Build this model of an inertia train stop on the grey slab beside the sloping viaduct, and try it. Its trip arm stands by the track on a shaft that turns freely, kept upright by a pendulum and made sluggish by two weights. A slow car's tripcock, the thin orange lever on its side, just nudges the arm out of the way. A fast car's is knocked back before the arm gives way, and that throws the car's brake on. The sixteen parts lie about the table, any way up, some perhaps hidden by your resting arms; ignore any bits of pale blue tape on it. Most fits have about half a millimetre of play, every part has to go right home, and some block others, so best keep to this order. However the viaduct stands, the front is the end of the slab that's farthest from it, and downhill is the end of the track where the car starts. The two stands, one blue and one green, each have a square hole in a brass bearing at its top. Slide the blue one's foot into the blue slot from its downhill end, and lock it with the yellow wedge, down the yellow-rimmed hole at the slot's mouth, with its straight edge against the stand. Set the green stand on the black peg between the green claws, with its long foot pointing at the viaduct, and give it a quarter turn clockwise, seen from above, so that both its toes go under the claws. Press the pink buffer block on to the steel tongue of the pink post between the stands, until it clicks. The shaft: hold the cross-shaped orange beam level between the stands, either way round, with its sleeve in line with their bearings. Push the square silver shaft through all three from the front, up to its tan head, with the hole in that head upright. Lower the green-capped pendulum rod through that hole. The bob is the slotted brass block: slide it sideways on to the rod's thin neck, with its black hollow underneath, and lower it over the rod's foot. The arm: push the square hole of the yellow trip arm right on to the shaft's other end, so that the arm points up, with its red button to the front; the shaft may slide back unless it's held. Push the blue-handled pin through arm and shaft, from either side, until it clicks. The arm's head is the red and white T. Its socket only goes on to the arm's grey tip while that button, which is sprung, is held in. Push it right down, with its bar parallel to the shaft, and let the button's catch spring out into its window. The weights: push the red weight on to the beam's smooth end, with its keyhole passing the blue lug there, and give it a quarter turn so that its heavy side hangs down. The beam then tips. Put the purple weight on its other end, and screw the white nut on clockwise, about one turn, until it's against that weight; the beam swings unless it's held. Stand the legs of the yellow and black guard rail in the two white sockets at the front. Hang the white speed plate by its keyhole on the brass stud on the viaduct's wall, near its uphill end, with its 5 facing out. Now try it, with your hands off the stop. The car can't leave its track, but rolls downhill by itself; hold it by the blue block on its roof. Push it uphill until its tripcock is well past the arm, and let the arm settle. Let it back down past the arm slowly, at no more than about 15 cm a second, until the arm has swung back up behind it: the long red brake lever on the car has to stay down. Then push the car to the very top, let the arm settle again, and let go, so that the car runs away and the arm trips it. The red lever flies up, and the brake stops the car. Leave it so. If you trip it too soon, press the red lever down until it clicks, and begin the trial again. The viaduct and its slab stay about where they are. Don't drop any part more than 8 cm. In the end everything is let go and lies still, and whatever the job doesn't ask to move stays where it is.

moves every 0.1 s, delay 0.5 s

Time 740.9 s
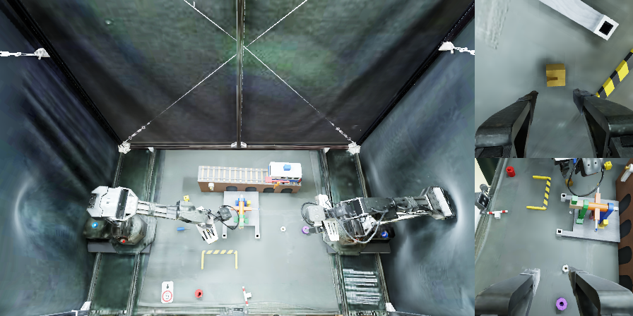C564 R560740298441580494512502401030 L467799304497600500547502412037

L504497496504521506500
L504497496504522506500
L504497496504522506500
L504497496504521506505
L505498496503521506505
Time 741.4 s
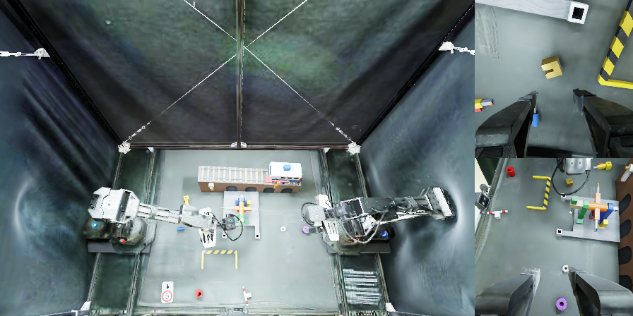C564 R560740298441580494512502401030 L468794303491599507516508402037

L505499496503521507500
L505499496503521507500
L505499495504521507500
L505499495504521507500
L505499495503521508500
